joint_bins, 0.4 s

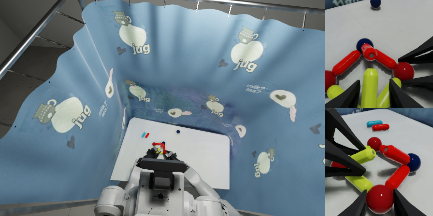R joints 13 -38 40 107 -18 -1 6, 376 -16 26, 59 73 -34, 78 -63 0, 34. L joints -29 6 -11 -114 -15 21 32, 384 43 41, 64 -58 -51, -66 -75 3, 38. Camera 53 12 1400, 49 2 -87, 9 -100 2

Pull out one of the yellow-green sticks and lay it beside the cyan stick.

128 128 128 128 128 128 128 76 129 129 129 128 129 129 129 24
